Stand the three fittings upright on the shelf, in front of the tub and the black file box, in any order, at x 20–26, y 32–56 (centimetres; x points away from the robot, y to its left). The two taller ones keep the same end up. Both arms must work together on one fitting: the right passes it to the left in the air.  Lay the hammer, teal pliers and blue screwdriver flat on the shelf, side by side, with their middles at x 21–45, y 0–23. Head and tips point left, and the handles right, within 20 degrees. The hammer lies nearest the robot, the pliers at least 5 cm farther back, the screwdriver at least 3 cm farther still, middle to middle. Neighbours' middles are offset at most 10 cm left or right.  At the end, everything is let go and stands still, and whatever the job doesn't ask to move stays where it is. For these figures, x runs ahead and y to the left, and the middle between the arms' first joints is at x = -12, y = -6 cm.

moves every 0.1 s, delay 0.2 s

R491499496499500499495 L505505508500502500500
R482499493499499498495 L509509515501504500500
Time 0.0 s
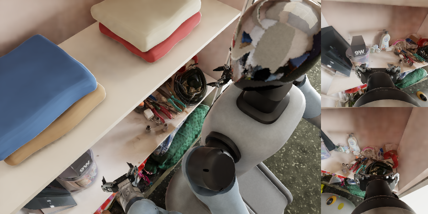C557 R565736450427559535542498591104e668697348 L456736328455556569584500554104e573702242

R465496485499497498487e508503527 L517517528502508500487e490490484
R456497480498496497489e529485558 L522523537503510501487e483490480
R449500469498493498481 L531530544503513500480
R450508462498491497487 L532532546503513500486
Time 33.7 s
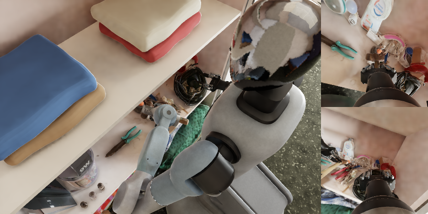C557 R551741456422524558549466580042e664655439 L490767415476578558528448581024e481716286

L476496449504477499490e527503457
L474497449504476499490
L472498449504476499490
L471498450504476499490e537502464
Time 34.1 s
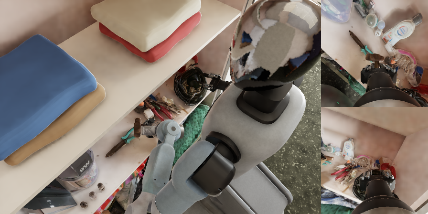C557 R551741456422524558549466580042e664655439 L479768391458577549499446584024e490717268

L470498450504476500490e547506466
L471499448505475500490
L471501449504476500490
L470500452504477501490e545503481
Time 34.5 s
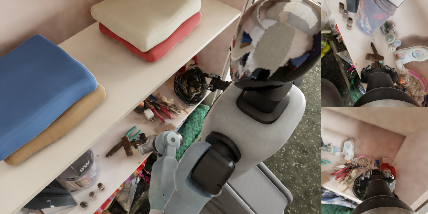C557 R551741456422524558549466580042e664655439 L467771369444576533470444577024e502717255

L477506469503485501490e553510490
L487517481502490500490
L493518493502496500490
L495512501e531509505
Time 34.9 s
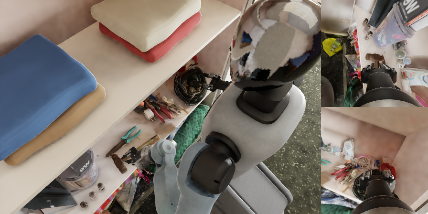C557 R551741456422524558549466580042e664655439 L458776351438576519450443566024e517718248

L498506501e529509506
L501503499
L502503499
L502503499
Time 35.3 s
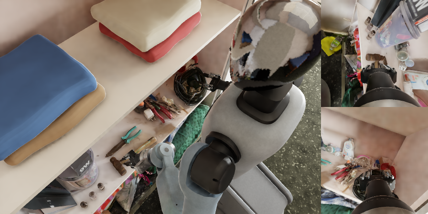C557 R551741456422524558549466580042e664655439 L456779351436574519450441564023e526720249

L502503499
L502503499
L502503499
L502503499
L502503499500499499516
L502503499500499499516
L502502499500499499514e526506508
L502499501500500500505e533508510
L508491499
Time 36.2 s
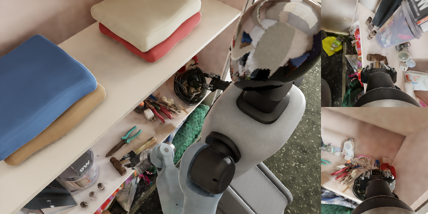C557 R551741456422524558549466580042e664655439 L456780350436575518450442564035e527720249

L512483497
L519472507500505501500e530501503
L523466515498510501500e530503507
L518470532497516500500
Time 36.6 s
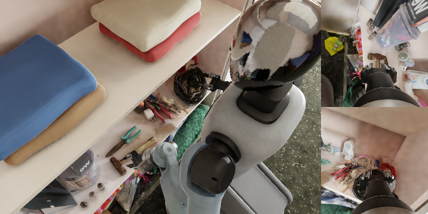C557 R551741456422524558549466580042e664655439 L460776350437575519450442564037e534721251

L507476545496521502500
L500479551496522503500
L501481550495523502500e482516533
L501483551495523503500e485516537
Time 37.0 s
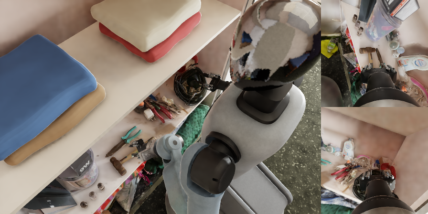C557 R551741456422524558549466580042e664655439 L467767364442576530468446577037e533724256

L503485552496522503500
L507489553495522502500
L508490555495522502500
L511493558496523502500
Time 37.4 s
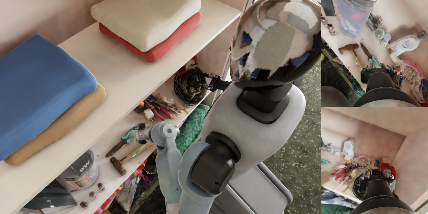C557 R551741456422524558549466580042e664655439 L469762384453578541496451587037e522729268

L513496558496523502500e481506546
L517500559496523502500e481503548
L519502561496523502500
L520504561496523502500
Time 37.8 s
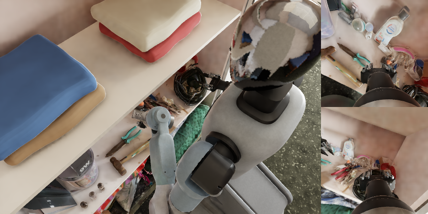C557 R551741456422524558549466580042e664655439 L475761405467581549526458587037e510730284

L522504562496523502500e469488551
L522504559496522502500e467484550
L518502556497521503500
L515500543498516502500
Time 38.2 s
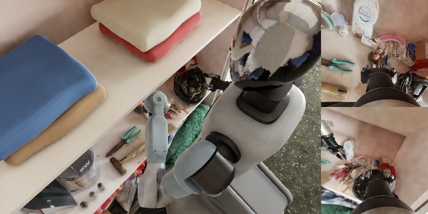C557 R551741456422524558549466580042e664655439 L484764428482584552553464577037e498727302

L513499531499511501500e483485529
L509498518500507500500e487489516
L504496510500504501500
L506496506
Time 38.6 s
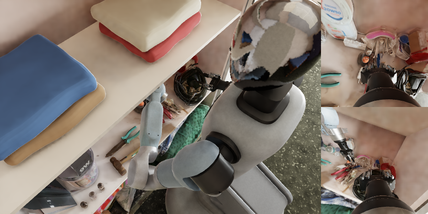C557 R551741456422524558549466580042e664655439 L488766441490585551566467567037e490722314

L507495506
L508494507
L508494507
L505496504
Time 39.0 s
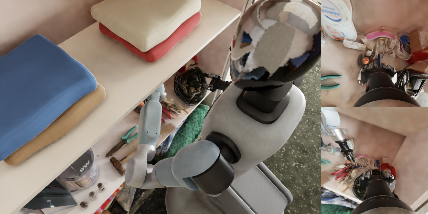C557 R551741456422524558549466580042e664655439 L487766442490586551567468567037e488720315

L502498502
L502498502
L502499501
L501499500
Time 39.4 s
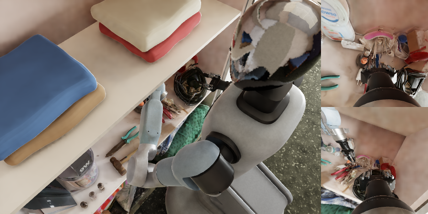C557 R551741456422524558549466580042e664655439 L489765443491585551568468566037e489721316

L500500500
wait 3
L500509506
L501519511
L502529515500501500500e489490510
L501534517e486487513
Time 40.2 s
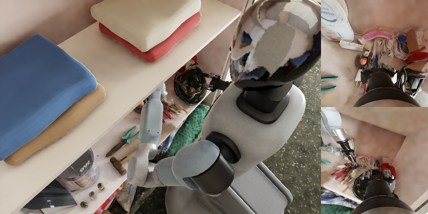C557 R551741456422524558549466580042e664655439 L489767445491585552568467565037e489720317

L495530513
L495523509
L498511506e493492507
L499505501e492493504
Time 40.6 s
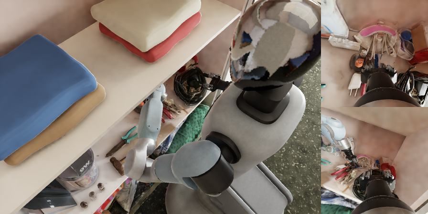C557 R551741456422524558549466580042e664655439 L489778451491585553569467564037e486718321

L498501499
L499501499
hold
hold
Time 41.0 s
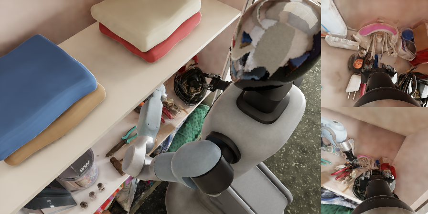C557 R551741456422524558549466580042e664655439 L489779452491585552569467565037e485716323

L499501499
hold
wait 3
L499500500499501500463
L499500500499501500463
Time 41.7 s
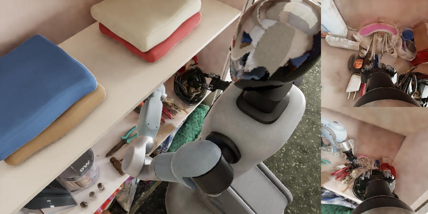C557 R551741456422524558549466580042e664655439 L489779452491585552569467565037e485716323

L499500500500500500472
L501500500500500500478
L501500500500500500478
L501499500500500500478
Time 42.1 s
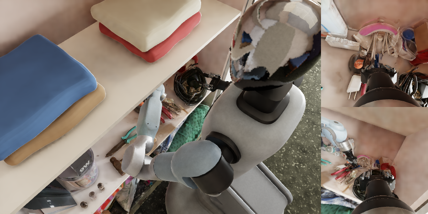C557 R551741456422524558549466580042e664655439 L489780452491585552569468565023e485716323

L503489499
L504479498
L504465493503502500490e480488491
L501457487505504501490e471483482
L489460472510509504490
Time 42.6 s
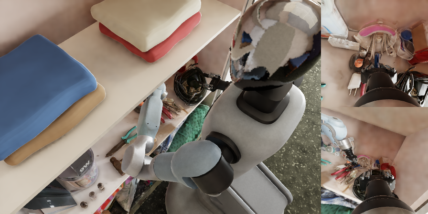C557 R551741456422524558549466580042e664655439 L490775450492585552569467565023e483715321

L485467462516514504490
L479478450516515504490
L482478450517516504490e474466415
L482477452517516505490e481459420
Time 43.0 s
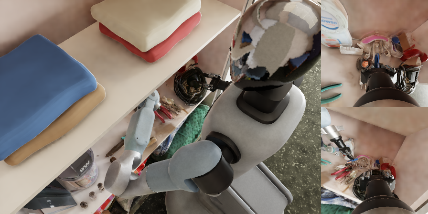C557 R551741456422524558549466580042e664655439 L485761439496575566579461548023e471708301

L480480450516516506490
L483483457514516507490
L483488461512515510490
L487491473510514514490
